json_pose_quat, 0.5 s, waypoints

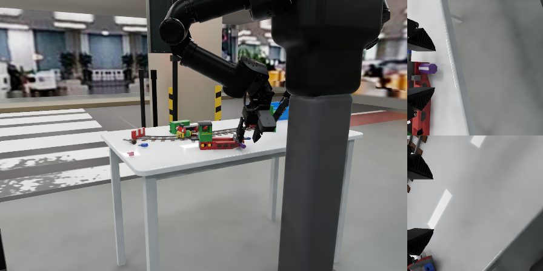R 296 -91 103, 38 30 -88, -63 78 -1, 67. L 185 144 58, 51 -16 -85, 31 95 0, 49. Camera -729 828 344, 86 -46 -23, -47 -88 0
{"right": {"position": [0.296, -0.091, 0.103], "rotation": [0.236, -0.325, 0.912, 0.080], "gripper": 0.067}, "left": {"position": [0.185, 0.144, 0.058], "rotation": [0.273, 0.151, 0.949, -0.041], "gripper": 0.049}}

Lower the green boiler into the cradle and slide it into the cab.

{"right": {"position": [0.303, -0.254, 0.106], "rotation": [0.282, -0.045, 0.958, 0.020], "gripper": 0.068}, "left": {"rotation": [0.273, 0.151, 0.949, -0.042]}}
